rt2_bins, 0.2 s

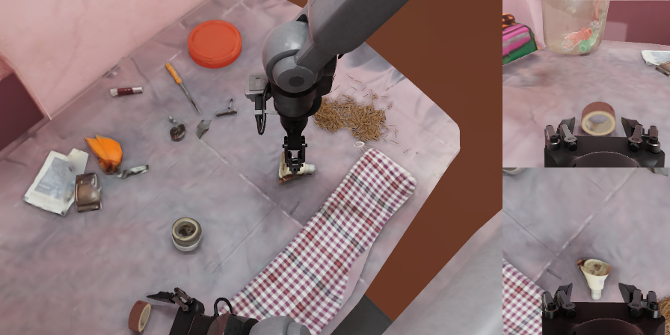R 405 -217 74, -6 -3 -100, 73 -69 -2, 72. L 373 190 31, 75 44 -49, 50 -86 0, 71. Camera 116 171 968, 33 -31 -89, -69 -73 0

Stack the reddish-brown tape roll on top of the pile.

0 127 126 126 124 128 135 49 128 128 128 128 128 128 49
